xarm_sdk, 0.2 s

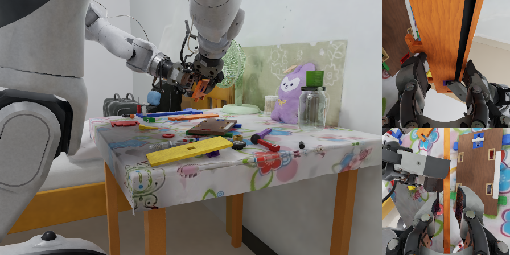R 384 -18 149, 22 72 -66, 71 -58 -40, 23. L 398 19 142, 59 -70 -40, 34 -24 91, 52. Camera -22 -813 207, 41 89 -20, 91 -42 0
right.set_servo_cartesian([384.3, -17.6, 148.8, -149.1, -39.3, 29.8])
right.set_gripper_position(165)
left.set_servo_cartesian([398.3, 19.1, 142.1, 113.9, 5.5, 42.4])
left.set_gripper_position(363)

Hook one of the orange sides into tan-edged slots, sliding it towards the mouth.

right.set_servo_cartesian([385.0, -10.6, 143.1, -148.9, -39.2, 29.8])
right.set_gripper_position(147)
left.set_servo_cartesian([398.3, 19.1, 142.1, 113.9, 5.3, 42.4])
left.set_gripper_position(106)
